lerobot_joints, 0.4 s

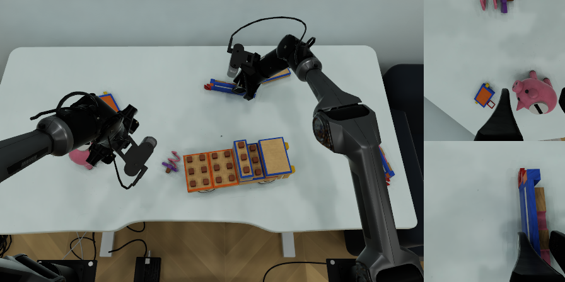R joints 11 161 -134 37 58 -85, 534 -75 40, 11 51 -85, 98 -20 1, 28. L joints -26 94 -50 20 40 81, 295 208 171, 22 7 -97, -82 55 -15, 58. Camera -3 6 854, 40 -1 -92, 0 -100 1
{"right_j1.pos": 11.4, "right_j2.pos": 160.6, "right_j3.pos": -133.6, "right_j4.pos": 36.6, "right_j5.pos": 58.4, "right_j6.pos": -84.7, "right_grip.pos": 28, "left_j1.pos": -26.4, "left_j2.pos": 94.3, "left_j3.pos": -49.8, "left_j4.pos": 19.5, "left_j5.pos": 40.1, "left_j6.pos": 81.2, "left_grip.pos": 58}

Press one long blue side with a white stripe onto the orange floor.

{"right_j1.pos": 11.8, "right_j2.pos": 160.8, "right_j3.pos": -134.0, "right_j4.pos": 36.4, "right_j5.pos": 59.4, "right_j6.pos": -84.1, "right_grip.pos": 28, "left_j1.pos": -26.4, "left_j2.pos": 94.3, "left_j3.pos": -49.8, "left_j4.pos": 19.5, "left_j5.pos": 40.1, "left_j6.pos": 81.2, "left_grip.pos": 59}
